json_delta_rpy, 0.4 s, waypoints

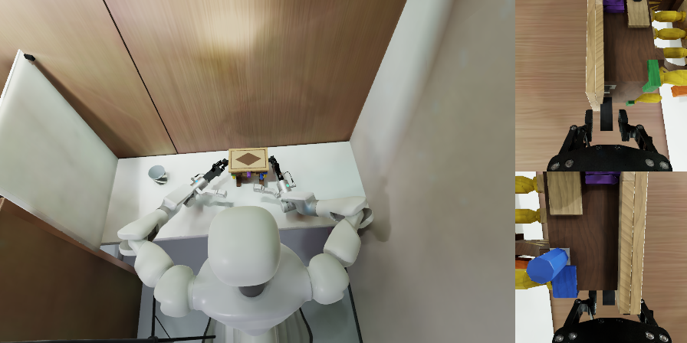R 625 -133 148, 97 23 1, -1 1 100, 29. L 631 112 148, 69 -73 0, 0 0 -100, 31. Camera -136 -29 1298, 52 -2 -85, -7 -100 -3

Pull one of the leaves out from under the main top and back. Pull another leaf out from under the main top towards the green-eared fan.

{"right": {"position": {"x": 5.2, "y": 2.3, "z": -0.5}, "rotation": {"roll": 0.0, "pitch": 0.4, "yaw": 0.1}, "grip": 0.00}, "left": {"position": {"x": 4.7, "y": -3.2, "z": -0.9}, "rotation": {"roll": 0.0, "pitch": 0.0, "yaw": -0.5}, "grip": 0.00}}
